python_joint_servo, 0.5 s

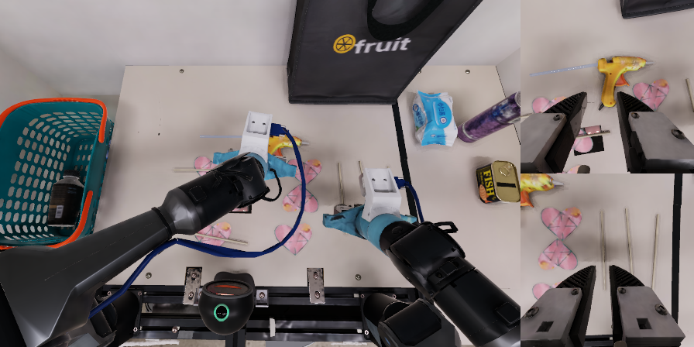R joints 26 64 -30 -14 42 37, 213 -223 53, 36 0 -93, 0 -100 0, 22. L joints -53 110 -76 25 44 -57, 331 -18 56, 45 -8 -89, -18 -98 0, 49. Camera 143 -25 585, 28 1 -96, 1 -100 -1
right.servo_j([0.450, 1.124, -0.521, -0.251, 0.739, 0.644])
right.gripper.move(0.022)
left.servo_j([-0.927, 1.911, -1.333, 0.444, 0.768, -0.991])
left.gripper.move(0.049)

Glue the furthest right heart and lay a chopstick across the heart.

right.servo_j([0.441, 1.117, -0.508, -0.243, 0.732, 0.629])
left.servo_j([-0.928, 1.939, -1.365, 0.440, 0.751, -0.959])
left.gripper.move(0.050)
